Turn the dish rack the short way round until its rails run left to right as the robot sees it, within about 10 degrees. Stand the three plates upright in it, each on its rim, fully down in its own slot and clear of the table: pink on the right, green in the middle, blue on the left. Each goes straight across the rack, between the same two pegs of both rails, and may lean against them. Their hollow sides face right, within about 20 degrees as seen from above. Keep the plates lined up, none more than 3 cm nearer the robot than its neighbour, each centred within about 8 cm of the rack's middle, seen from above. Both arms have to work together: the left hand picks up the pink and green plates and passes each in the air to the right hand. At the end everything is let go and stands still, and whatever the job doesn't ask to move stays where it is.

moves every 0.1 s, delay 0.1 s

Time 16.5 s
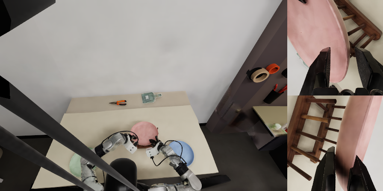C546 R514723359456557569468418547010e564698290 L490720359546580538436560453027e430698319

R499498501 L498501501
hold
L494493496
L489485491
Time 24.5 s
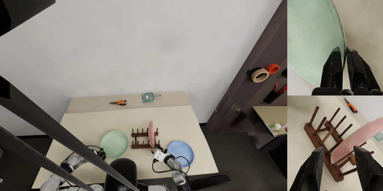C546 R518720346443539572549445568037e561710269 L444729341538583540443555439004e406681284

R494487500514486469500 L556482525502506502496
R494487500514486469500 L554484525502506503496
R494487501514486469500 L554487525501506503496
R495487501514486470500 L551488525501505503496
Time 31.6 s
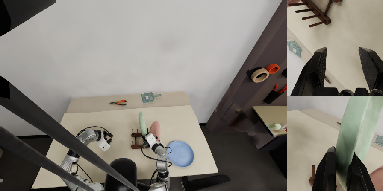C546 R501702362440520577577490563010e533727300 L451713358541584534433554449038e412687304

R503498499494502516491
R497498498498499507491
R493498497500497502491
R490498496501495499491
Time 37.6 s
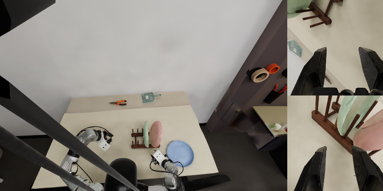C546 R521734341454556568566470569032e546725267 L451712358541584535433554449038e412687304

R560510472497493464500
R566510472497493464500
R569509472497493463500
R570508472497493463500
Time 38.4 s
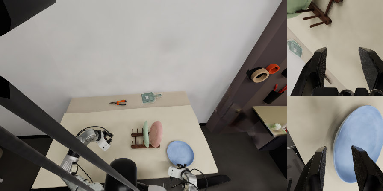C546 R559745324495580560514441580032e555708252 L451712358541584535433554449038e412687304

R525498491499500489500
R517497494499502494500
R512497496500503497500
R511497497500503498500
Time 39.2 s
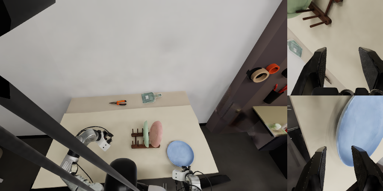C546 R567745321504580559505440580032e555705250 L451712358541584535433554449038e412687304

R503499500
hold
hold
hold
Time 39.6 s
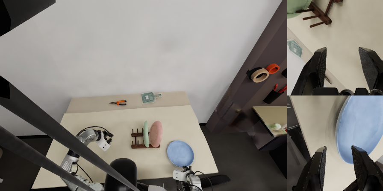C546 R568745321505580560505440580032e555705250 L451712358541584535433554449038e412687304

hold
R501505503
R502509506500501500500
R502516510
R502518512
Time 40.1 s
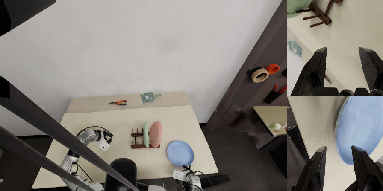C546 R568747323505580560505440580032e556706251 L451712358541584535433554449038e412687304

R502516510
R501514508
R500512508
R500510508
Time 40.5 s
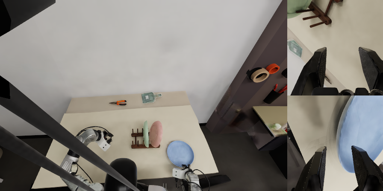C546 R569752326505580559506440580032e557708255 L451712358541584535433554449038e412687304

R500508507
R500506505
R500505505500501500491
R500505506500501500491
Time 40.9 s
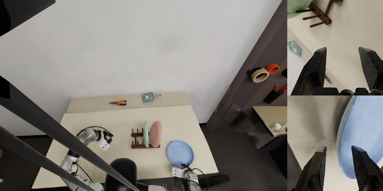C546 R569754328505581559506441580030e557710257 L451712358541584535433554449038e412687304

R500505508500500500495
R499505507
R499503504
R499501503
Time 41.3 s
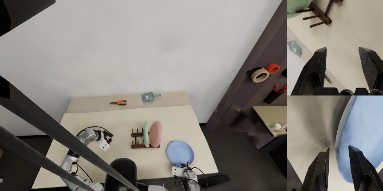C546 R569756329506581559506441580024e557711259 L451712358541584535433554449038e412687304

R499500502500500500477
R499499502500500500477
R498499503501500500490
R498499503
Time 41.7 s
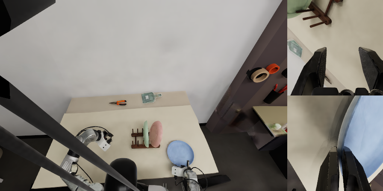C546 R569756329506581559507441581005e557711259 L451712358541584535433554449038e412687304

R498499502
R498499502
R499499502
hold
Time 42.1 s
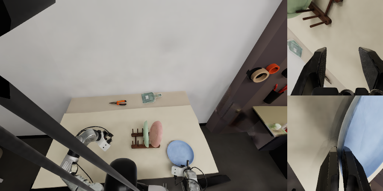C546 R569756330506581559506441580005e557711259 L451712358541584535433554449038e412687304

hold
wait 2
R500490500
R500480500500500501496
R497460504500500505496
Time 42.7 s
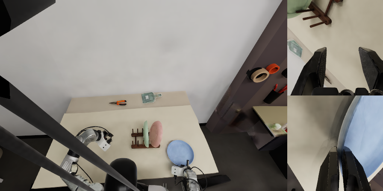C546 R569755330506581559506441580005e558710259 L451712358541584535433554449038e412687304

R494446508501500510496
R489437516501499517496
R485435520501499522496
R480433527502500529496
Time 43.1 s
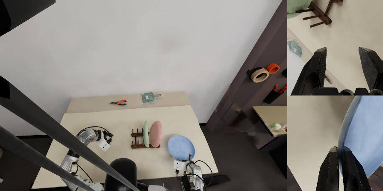C546 R567737333496581558512443581005e561705262 L451712358541584535433554449038e412687304

R478434528501501534496
R476434530500500536496
R475436529499500536497
R470443526498500536497
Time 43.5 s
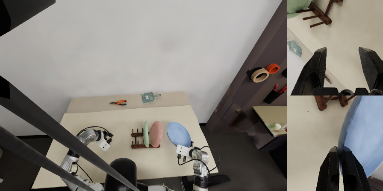C546 R558712345467574559531449581004e566696276 L451712358541584535433554449038e412687304

R467447523498500534497e501467525
R459454519497500532497e499472518
R454457517498500529497
R446463513499499528497
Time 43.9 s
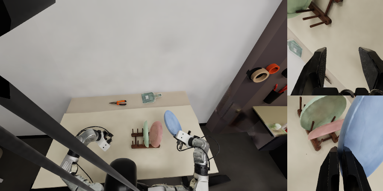C546 R545691353442557558547465581004e567687285 L451712358541584535433554449038e412687304

R441468509498499525497
R433474504498499522497
R428478501498499521497
R425482499497498519497
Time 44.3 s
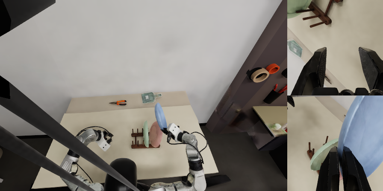C546 R524679356427538557554481582004e565686292 L451712358541584535433554449038e412687304

R425482498497498519497
R431497498497499520497
R437513498497499522497
R462536498499499519497
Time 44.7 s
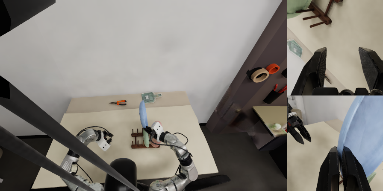C546 R499675355419521555556497583004e560694302 L451712358541584535433554449038e412687304

R484547499502499515497
R504552501505501507497
R509547500507500503497
R508534500507500500497
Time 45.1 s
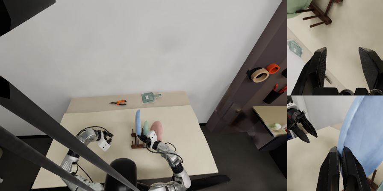C546 R494694355417510555556510582004e556712296 L451712358541584535433554449038e412687304

R506524501505499500497
R502509501504499500497
hold
R498497499
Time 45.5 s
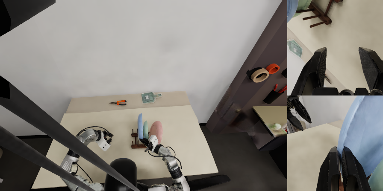C546 R497703355418509556557508582004e555717290 L451712358541584535433554449038e412687304

R498496499
R497496499
R498497499
R498498500
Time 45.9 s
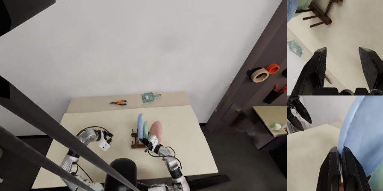C546 R496703355417508556556507582004e555717290 L451712358541584535433554449038e412687304

R499498500
hold
hold
hold
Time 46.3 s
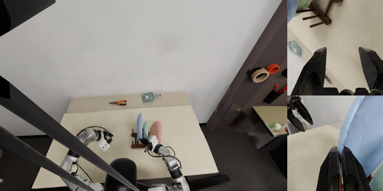C546 R496703355417507555556507583004e555717290 L451712358541584535433554449038e412687304

R500505500500500499497
R501510500
R501519499500500498497
R502526498499501497497
R503528496497501497497
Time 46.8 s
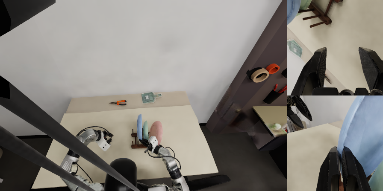C546 R496706355417508556556506583004e554718289 L451712358541584535433554449038e412687304

R504526495495500499497
R504527496493500500497
R502530498493500500497
R500529498494500500497
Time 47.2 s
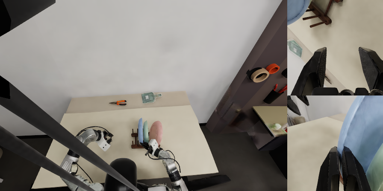C546 R497715354418512555557509582004e553720286 L451712358541584535433554449038e412687304

R500526499496500500497
R499523498496499499497
R499518498
R500511498
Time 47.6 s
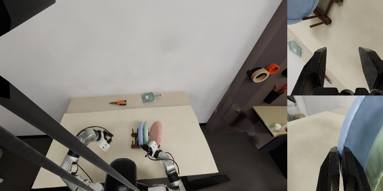C546 R498723354418515555557512581004e552722284 L451712358541584535433554449038e412687304

R499506498
R500504498
R499504498
R499503498
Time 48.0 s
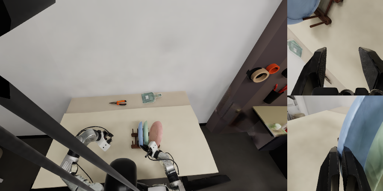C546 R498724354418515555557512582004e551722284 L451712358541584535433554449038e412687304

R499503498
R499503498
R500503498
R500503498
R500503498
R500503499
R500503499
R500502499
R500502499
R500502499
R500502499
hold
R500501499499500500514
R500501500499500500511
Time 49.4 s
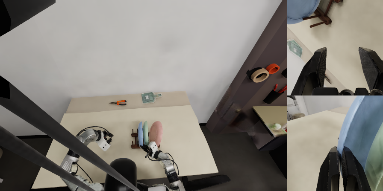C546 R497725353417516554556513582005e551722284 L451712358541584535433554449038e412687304

R500498502501501500507
R501492504504501501500
R500493503503501501500
R500494502
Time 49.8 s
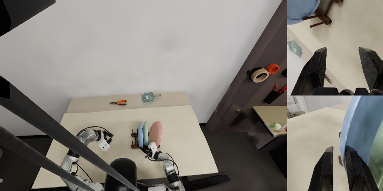C546 R497726353418517554556514581014e552722283 L451712358541584535433554449038e412687304

R506495498
R511495492
R522495483
R529494478500500502500
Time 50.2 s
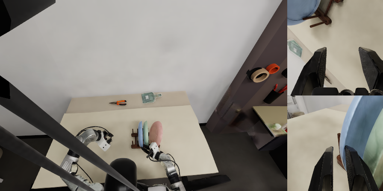C546 R501726351418517555557514581014e553721280 L451712358541584535433554449038e412687304

R541492475499499508500
R548491475498499513500
R558493482495500518513
R562494488494500520513
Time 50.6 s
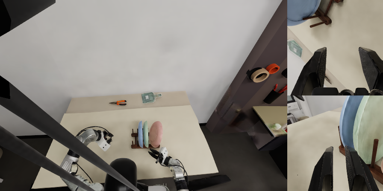C546 R514724344416511553554522581017e556718274 L451712358541584535433554449038e412687304

R560495504493501520508
R556496517493501518500
R542499520494501514500
R530505515493502510500
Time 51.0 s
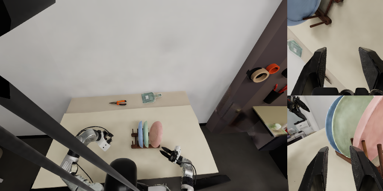C546 R533721347414496551546537581027e558716279 L451712358541584535433554449038e412687304

R516506506495501505500
R509505502496501502500
R504504499
R503502499
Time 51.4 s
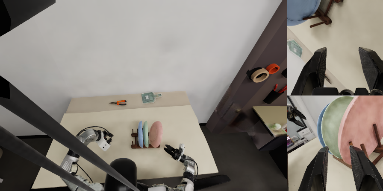C546 R538722351415492552545543578027e557715286 L451712358541584535433554449038e412687304

R502501499
R502502499
R502502499
R501502499
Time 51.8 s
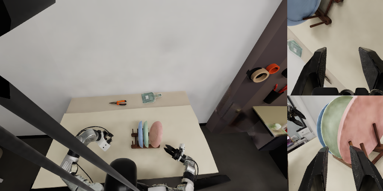C546 R539722351415493553545543578027e558715286 L451712358541584535433554449038e412687304

hold
hold
hold
hold
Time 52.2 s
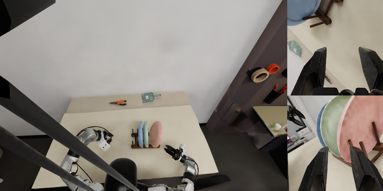C546 R539722350415493553545544578027e557715286 L451712358541584535433554449038e412687304

R495501503
R491502506501500501500
R483503511
R477504515502500502500
R476501516
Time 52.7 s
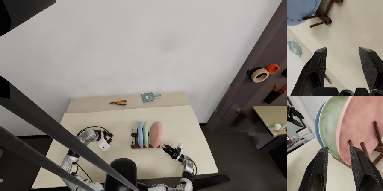C546 R534723353416492553545545578027e556717287 L451712358541584535433554449038e412687304

R477499516
R481497513
R483497511
R489498507
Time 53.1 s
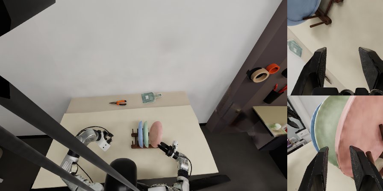C546 R529723357416492553545544578027e554719289 L451712358541584535433554449038e412687304

R493498504
R496498502501499501473
R496498501501499501473
R497498501501499501486
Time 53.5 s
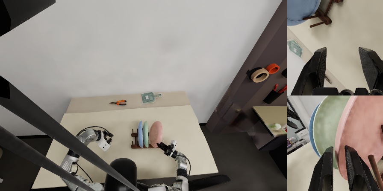C546 R527723358415492553544544578009e554719289 L451712358541584535433554449038e412687304

R498499502
hold
hold
R498500501500501497497
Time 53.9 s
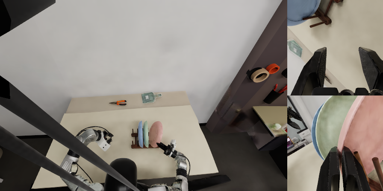C546 R526723358415491552543544579004e553719290 L451712358541584535433554449038e412687304

R496499501500501495497
R492499500500500491497
R490499499500500488497
R488499499500500486497
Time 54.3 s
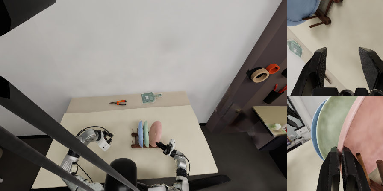C546 R524722358415496553547541579004e554719289 L451712358541584535433554449038e412687304

R488499499500500486497
R491500499500499490497
R493501499500499492497
R493502498500500492497
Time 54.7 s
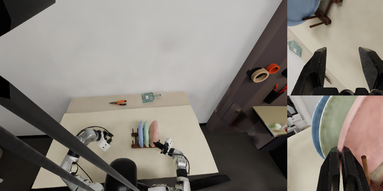C546 R520722358415507553552533579004e556717287 L451712358541584535433554449038e412687304

R493502498499500491497
R492502498499500491497
R492502498499499491497
R493502498500499493497
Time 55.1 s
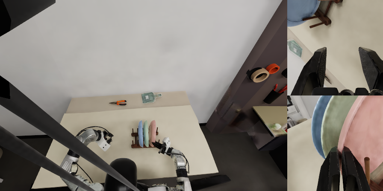C546 R517722358417516553555527579004e557716287 L451712358541584535433554449038e412687304

R497502498500499496497
R499502498
R500502498
R500501498
